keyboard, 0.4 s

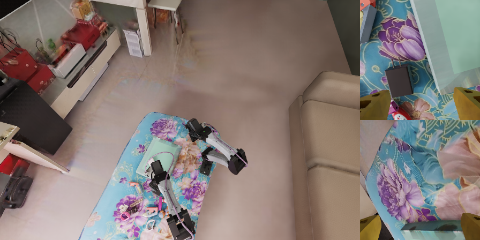R 70 1137 624, -30 80 51, 44 59 -68, 73. L -139 1158 279, -24 96 15, 60 2 80, 61. Camera 1269, 0 84 54, 100 0 0

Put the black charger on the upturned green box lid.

L> d1 f39 s27 q5 z3
